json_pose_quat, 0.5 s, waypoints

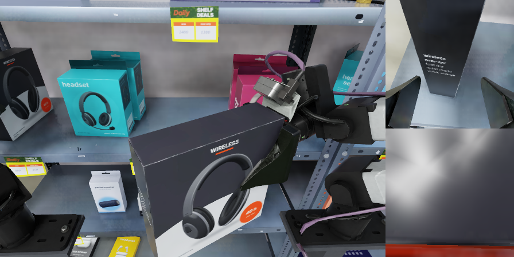R 26 -89 155, -46 89 -8, 89 46 -2, 62. L 304 546 127, 99 6 -11, 6 -100 5, 86. Camera -256 -4 424, 84 -3 -55, -3 -100 1
{"right": {"position": [0.026, -0.089, 0.155], "rotation": [0.583, -0.389, -0.623, -0.348], "gripper": 0.062}, "left": {"position": [0.304, 0.546, 0.127], "rotation": [0.001, -0.743, -0.041, -0.668], "gripper": 0.086}}

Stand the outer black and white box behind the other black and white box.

{"right": {"position": [0.025, -0.089, 0.156], "rotation": [0.582, -0.393, -0.622, -0.346], "gripper": 0.020}, "left": {"position": [0.306, 0.560, 0.131], "rotation": [0.015, -0.741, -0.036, -0.670], "gripper": 0.087}}
